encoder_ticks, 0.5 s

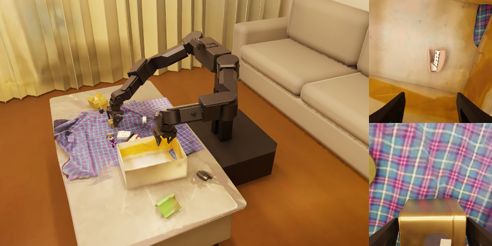R joints -65 13 79 -57 -73 -34 63, 719 -92 33, 27 4 -96, 16 -99 1, 68. L joints 83 -59 -84 68 61 -75 -56, 577 397 177, 10 -14 -99, -99 -8 -9, 53. Torso joints 239. Base. Camera 1026 1648 1200, -34 -75 -56, -91 41 0
1309,2201,2951,1396,1218,1663,2767,68,2990,1375,1094,2821,2739,1192,1409,53,239,0,0,2048

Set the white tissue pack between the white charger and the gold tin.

1309,2198,2950,1396,1217,1664,2770,69,2990,1375,1094,2821,2739,1192,1409,54,239,0,0,2048
